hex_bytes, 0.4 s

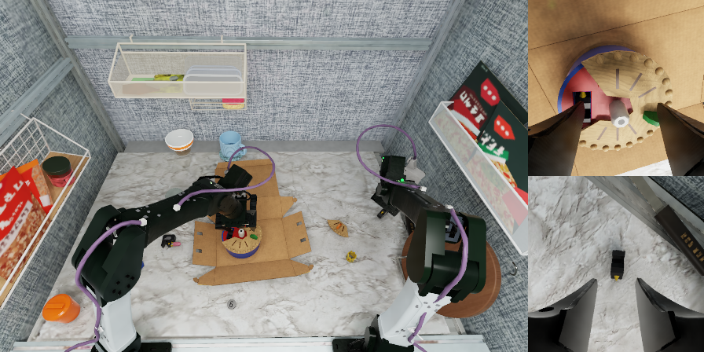R 432 723 498, 55 71 44, 62 0 -78, 40. L -61 730 412, 22 92 34, 98 -20 -7, 76. Camera 806, 1 76 65, 100 -1 0

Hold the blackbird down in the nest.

8008008008008008008737FD800802800800800196
